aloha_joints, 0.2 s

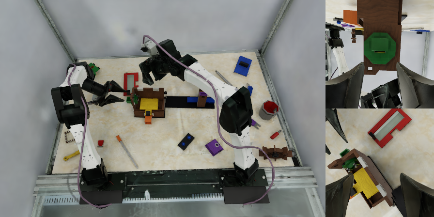R joints 40 119 115 -33 -13 -1, 422 85 221, 46 67 -58, 75 -64 -15, 75. L joints 10 125 101 -84 46 -69, 378 225 129, -8 -74 -66, 100 -8 -3, 50. Camera -194 7 963, 51 2 -86, -2 -100 -4
[0.169, 2.190, 1.768, -1.461, 0.809, -1.207, 0.55, 0.693, 2.077, 1.999, -0.578, -0.222, -0.015, 0.83]

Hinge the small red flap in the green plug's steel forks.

[0.240, 2.249, 1.861, -1.569, 0.788, -1.112, 0.56, 0.693, 2.077, 1.999, -0.578, -0.222, -0.015, 0.83]
